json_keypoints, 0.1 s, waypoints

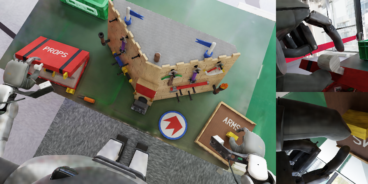R 359 -401 75, -1 0 -100, 97 -25 0, 30, tips 97 96 121, 80 155 119, 44 105 59, 26 112 67, 5 111 69. L 325 468 150, 61 2 -79, -79 -8 -61, 37, tips 47 -97 137, 37 -164 131, 12 -108 69, -7 -113 76, -29 -111 74. Camera 183 -33 974, 22 9 -97, 36 -93 0
{"right": {"points": [359.3, -400.8, 195.5, 334.7, -394.6, 75.6, 382.6, -407.1, 75.4], "thumb": [97.0, 96.5, 121.0], "index": [80.2, 155.0, 119.4], "middle": [44.2, 104.8, 59.5], "ring": [25.9, 111.9, 67.1], "little": [4.9, 111.4, 69.4]}, "left": {"points": [252.4, 466.3, 244.9, 302.7, 466.0, 132.3, 347.9, 470.6, 167.0], "thumb": [46.8, -97.4, 137.0], "index": [37.3, -164.1, 131.4], "middle": [11.9, -107.9, 69.2], "ring": [-7.1, -113.0, 75.6], "little": [-28.9, -110.5, 74.2]}}

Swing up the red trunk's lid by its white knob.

{"right": {"points": [359.6, -402.0, 195.5, 332.5, -394.8, 75.8, 384.5, -408.3, 75.3], "thumb": [96.9, 97.4, 120.9], "index": [80.1, 153.6, 119.3]}, "left": {"points": [288.2, 467.1, 278.1, 333.0, 468.4, 163.2, 379.3, 470.9, 195.0], "thumb": [46.8, -98.4, 137.0], "index": [37.3, -164.4, 131.4]}}
